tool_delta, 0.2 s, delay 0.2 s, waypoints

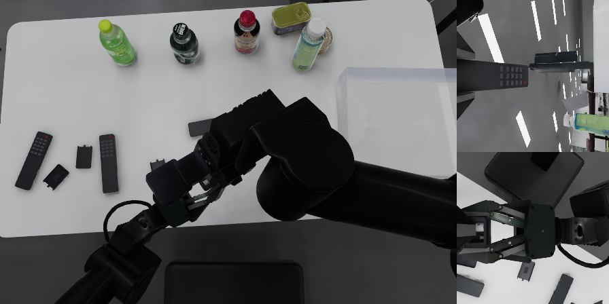R -36 604 81, -23 96 -16, -56 0 83, 0. L -38 637 83, 78 -33 53, -57 0 82, 38. Camera 853, -2 98 20, 100 2 0

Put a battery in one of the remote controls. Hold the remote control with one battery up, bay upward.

R492499492500501499500 L499500501500499500484
